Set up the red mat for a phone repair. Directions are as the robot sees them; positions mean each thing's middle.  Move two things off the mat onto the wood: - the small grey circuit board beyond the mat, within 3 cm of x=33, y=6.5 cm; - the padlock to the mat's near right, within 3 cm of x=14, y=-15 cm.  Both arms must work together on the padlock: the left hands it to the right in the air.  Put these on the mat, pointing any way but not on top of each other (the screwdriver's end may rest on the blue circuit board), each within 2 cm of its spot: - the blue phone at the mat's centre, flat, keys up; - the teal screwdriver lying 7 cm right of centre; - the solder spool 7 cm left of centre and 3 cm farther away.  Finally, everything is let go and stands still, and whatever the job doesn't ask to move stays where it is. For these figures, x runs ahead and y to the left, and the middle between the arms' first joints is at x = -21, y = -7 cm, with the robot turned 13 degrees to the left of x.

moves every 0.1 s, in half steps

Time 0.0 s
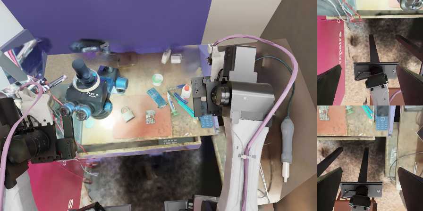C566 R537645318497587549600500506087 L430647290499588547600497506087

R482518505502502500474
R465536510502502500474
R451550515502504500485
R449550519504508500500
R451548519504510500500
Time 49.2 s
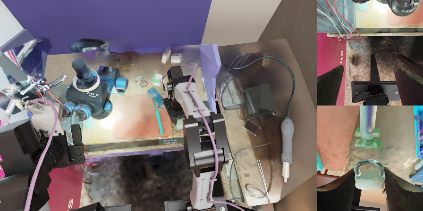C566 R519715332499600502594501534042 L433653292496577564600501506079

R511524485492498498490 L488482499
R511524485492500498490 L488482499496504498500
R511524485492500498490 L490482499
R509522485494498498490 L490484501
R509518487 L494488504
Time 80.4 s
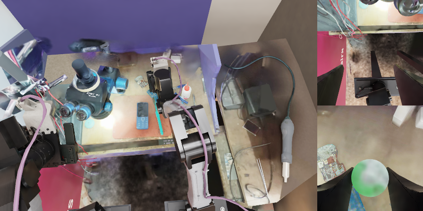C566 R496713382480543588598502521050 L430651292498578562600499504079

R457436421508480502490
R458460437504482502490
R458474433502480500490
R460478425502478500490
R453478411504474500490
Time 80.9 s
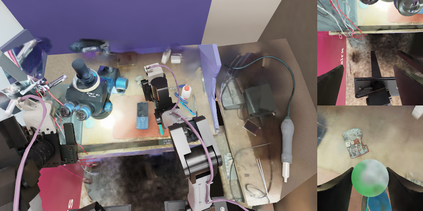C566 R489709369469543585594502533050 L430651292498578562600499504079

R460474431506480502490
R456478433504476502490
R452484429502472502490
R445486417502468502490
R434498424502460502490
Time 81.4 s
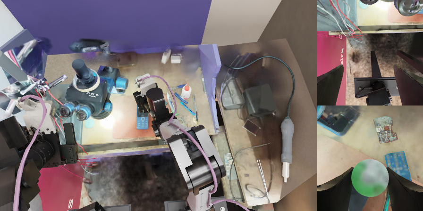C566 R480708357455542579588503548050 L430651292498578562600499504079

R428512434498454500490
R445514451496462500490
R440508462498460500490
R437504474500458500490
R441498482500462500490
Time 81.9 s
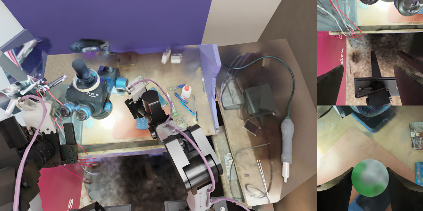C566 R471710352439542567575504566050 L430651292498578562600499504079

R445500489502468502490
R452506491504474502490
R457514489502478502490
R467508490502484502490
R472502494504490502490
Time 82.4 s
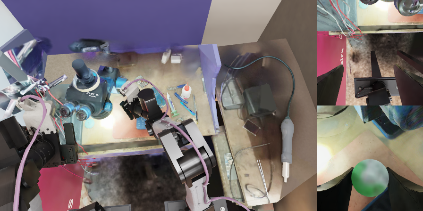C566 R464713352430542557565504576050 L430651292498578562600499504079

R476500499504494502490
R480506499
R482508497
R484508499
R484506499
